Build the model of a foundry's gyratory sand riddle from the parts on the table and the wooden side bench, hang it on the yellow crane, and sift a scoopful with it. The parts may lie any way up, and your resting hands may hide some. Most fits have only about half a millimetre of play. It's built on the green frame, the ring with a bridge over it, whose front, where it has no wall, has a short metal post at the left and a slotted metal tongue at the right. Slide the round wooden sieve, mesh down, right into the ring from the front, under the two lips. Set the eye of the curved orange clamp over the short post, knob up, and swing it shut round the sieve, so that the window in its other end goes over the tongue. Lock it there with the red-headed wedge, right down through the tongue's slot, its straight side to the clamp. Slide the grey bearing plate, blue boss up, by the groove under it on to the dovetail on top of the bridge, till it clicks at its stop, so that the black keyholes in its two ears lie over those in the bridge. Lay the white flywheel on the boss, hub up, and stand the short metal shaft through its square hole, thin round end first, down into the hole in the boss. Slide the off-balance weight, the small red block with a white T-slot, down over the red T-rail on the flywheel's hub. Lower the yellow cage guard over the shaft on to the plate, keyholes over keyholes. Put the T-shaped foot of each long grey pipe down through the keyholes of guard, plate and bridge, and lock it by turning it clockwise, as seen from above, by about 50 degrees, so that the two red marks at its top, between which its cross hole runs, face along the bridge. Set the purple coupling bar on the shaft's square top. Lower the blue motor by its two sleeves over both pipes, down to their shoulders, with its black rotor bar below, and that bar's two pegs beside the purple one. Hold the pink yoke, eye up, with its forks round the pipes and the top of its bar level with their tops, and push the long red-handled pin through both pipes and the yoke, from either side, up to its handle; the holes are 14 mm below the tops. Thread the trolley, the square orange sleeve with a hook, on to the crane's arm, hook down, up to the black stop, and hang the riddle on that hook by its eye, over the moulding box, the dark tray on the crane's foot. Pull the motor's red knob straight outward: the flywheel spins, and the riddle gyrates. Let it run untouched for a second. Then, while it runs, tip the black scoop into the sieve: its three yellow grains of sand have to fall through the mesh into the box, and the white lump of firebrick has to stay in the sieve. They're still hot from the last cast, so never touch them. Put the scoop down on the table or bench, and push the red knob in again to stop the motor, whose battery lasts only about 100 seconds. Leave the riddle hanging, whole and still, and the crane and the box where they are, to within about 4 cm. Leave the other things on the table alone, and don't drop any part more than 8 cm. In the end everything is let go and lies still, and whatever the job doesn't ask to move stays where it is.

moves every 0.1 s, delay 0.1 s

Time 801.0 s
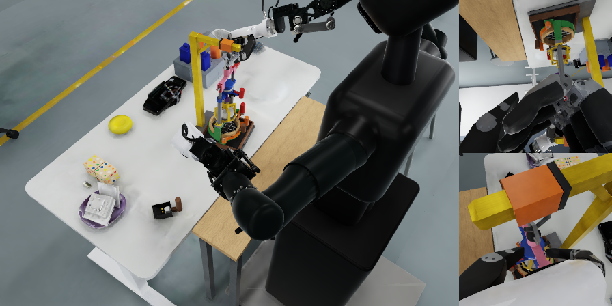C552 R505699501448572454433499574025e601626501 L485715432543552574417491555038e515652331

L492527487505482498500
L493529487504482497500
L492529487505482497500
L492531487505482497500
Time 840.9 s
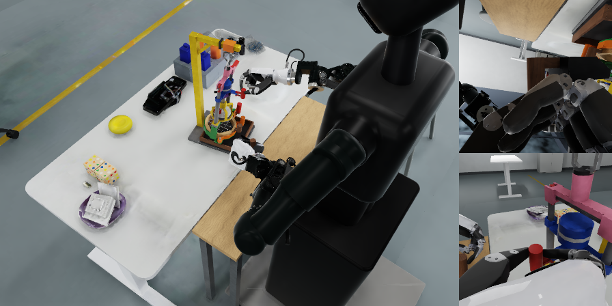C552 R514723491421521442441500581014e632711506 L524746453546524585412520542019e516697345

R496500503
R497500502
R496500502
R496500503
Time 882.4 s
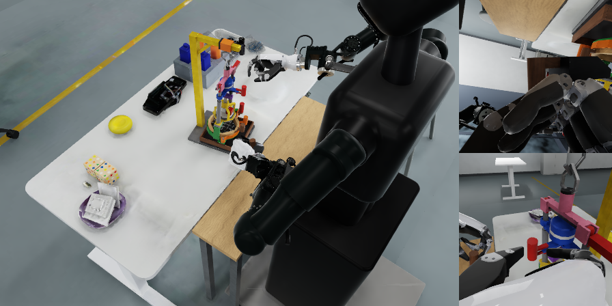C552 R522715498423521440439500579026e632681525 L524746453546524585412520542019e516697345

R500508496
R499505497499501501500
R499504497e504518493
R499505496498501500500e506521492
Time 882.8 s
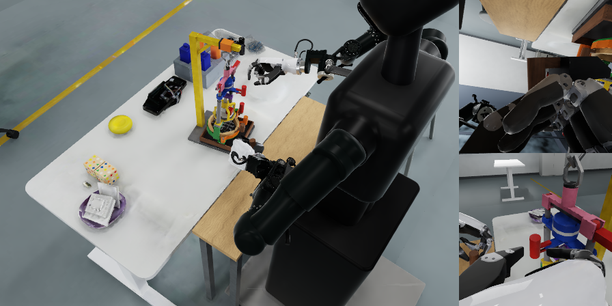C552 R522717497422519441440500580026e632685524 L524746453546524585412520542019e516697345

R502510496497501498500
R501506498
hold
hold
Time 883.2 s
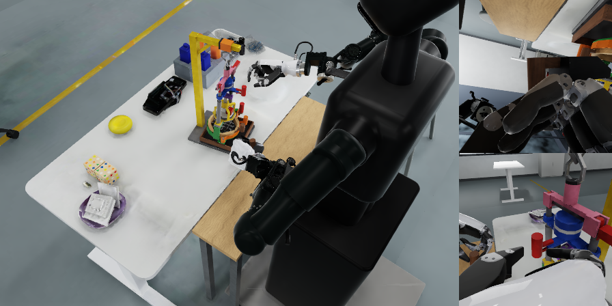C552 R522719496421519441440502580026e633690522 L524746453546524585412520542019e516697345

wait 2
R497502498
R495502497
R494502496
R494501496e500516492
R494500496e502519490
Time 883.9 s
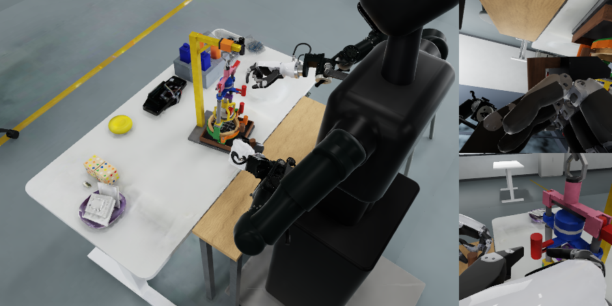C552 R520719495421519441440501580026e632691521 L524746453546524585412520542019e516697345

R498508494
R497505496
R497502498
R496501497e502514491
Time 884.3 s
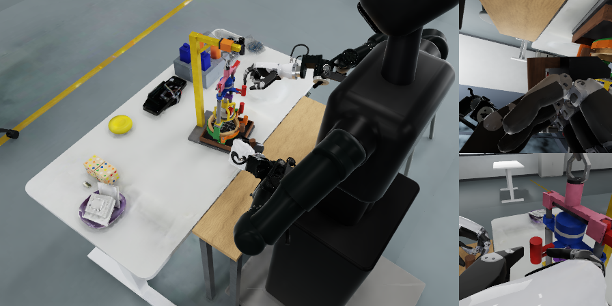C552 R518720494421519441440502580026e632696519 L524746453546524585412520542019e516697345

R496501497e502516489
R499507495
R498504497
R496501497
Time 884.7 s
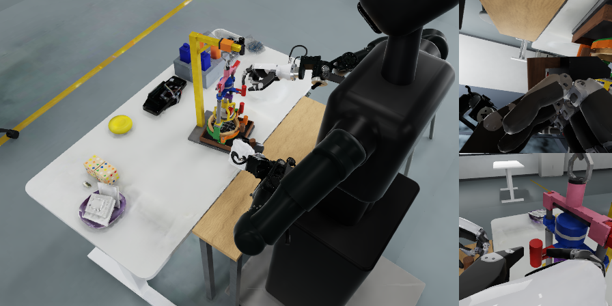C552 R517720493421519441440502580026e631700516 L524746453546524585412520542019e516697345

R496501497e499510492
R496500497e500512491
R498505495
R498503497
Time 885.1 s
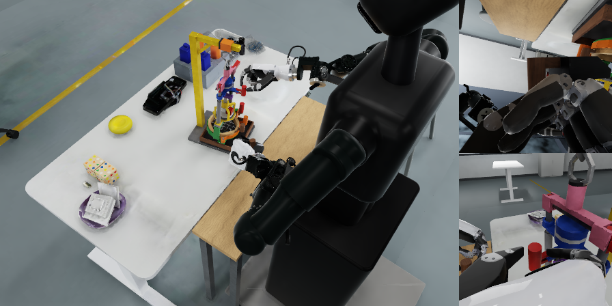C552 R515720492421519441440502580026e631703514 L524746453546524585412520542019e516697345

R499501499500500500471
R500501500500500500471
R500500500500500500488
R500500500500500500488
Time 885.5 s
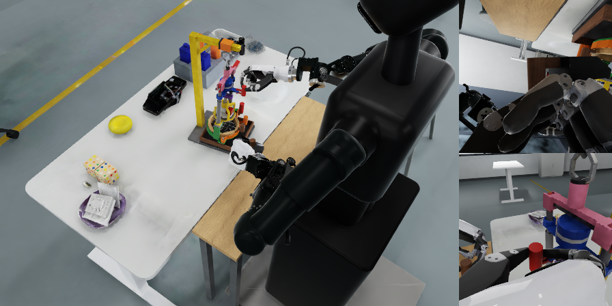C552 R515721491421519441440502580015e630704513 L524746453546524585412520542019e516697345

R500500500500500500488
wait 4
R502500499
R503501498
R504501498
R504501498
R505501498e507508494
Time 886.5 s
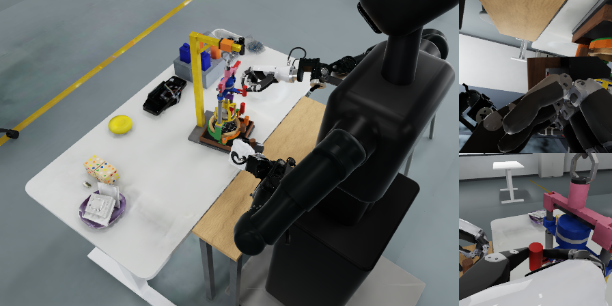C552 R516721491421518441440502580015e631704513 L524746453546524585412520542019e516697345

R505501498e508510492
R505503497
R505503496
R504502497
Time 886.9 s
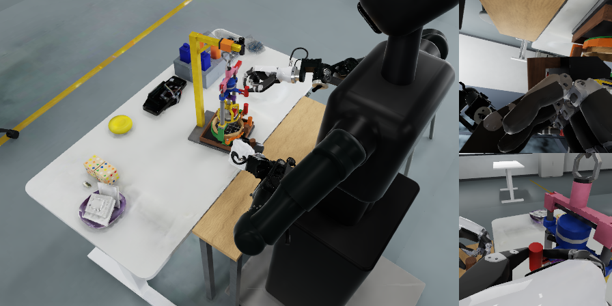C552 R518721490421518441441502580015e633706511 L524746453546524585412520542019e516697345

R504501498
R505502498
R505502499e507507494
R504503499e506507494
